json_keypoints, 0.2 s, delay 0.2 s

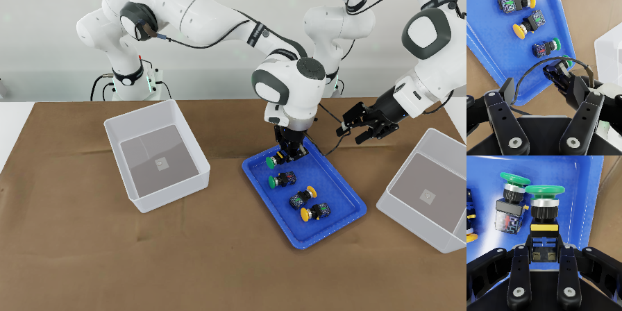R 479 177 66, 2 -1 -100, -87 -49 -1, 32. L 544 303 240, -1 -52 -86, 3 -86 52, 72. Camera 1035 -26 874, -57 3 -82, 3 100 2
{"right": {"points": [476.6, 178.3, 185.6, 501.5, 190.0, 65.9, 456.6, 164.7, 65.2]}, "left": {"points": [544.4, 365.2, 342.9, 545.0, 263.9, 263.9, 542.5, 342.7, 216.4]}}

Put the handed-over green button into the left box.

{"right": {"points": [463.2, 168.0, 215.5, 478.9, 195.5, 99.3, 464.3, 182.0, 95.8]}, "left": {"points": [512.3, 359.7, 330.0, 517.2, 251.0, 261.6, 513.7, 324.3, 206.5]}}
